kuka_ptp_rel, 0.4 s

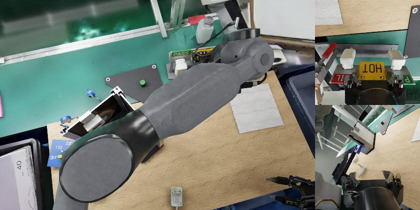R joints -122 -20 56 85 95 -19 -79, 381 -230 117, -8 95 -30, 60 -20 -77, 77. L joints 138 87 -102 -47 15 -19 70, 759 46 144, 49 20 -85, -39 92 -1, 78. Camera 363 114 768, 28 7 -96, 23 -97 0

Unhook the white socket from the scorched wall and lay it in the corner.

R: PTP_REL {A1 3.17, A2 4.20, A3 1.76, A4 18.68, A5 1.91, A6 4.29, A7 23.20}
R: GRIP(77.9)
L: PTP_REL {A1 -1.21, A2 -0.86, A3 -0.36, A4 -2.23, A5 -0.63, A6 0.36, A7 0.97}
L: GRIP(87.8)
